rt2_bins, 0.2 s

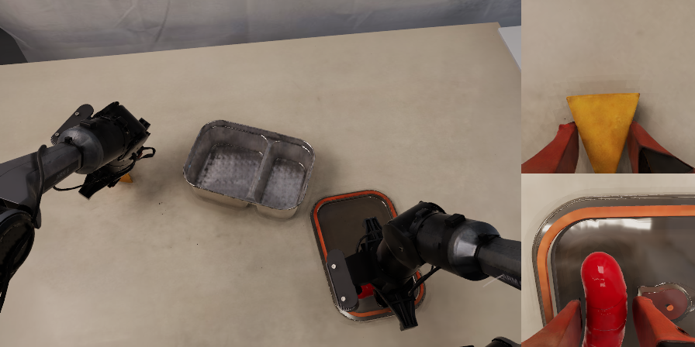R 160 -234 31, 2 -3 -100, 100 9 2, 37. L 431 191 35, 33 30 -89, 78 -62 8, 34. Camera -14 -24 717, 50 -6 -86, -13 -99 0

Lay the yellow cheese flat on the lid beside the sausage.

0 128 128 130 128 129 128 156 124 125 137 128 128 128 255
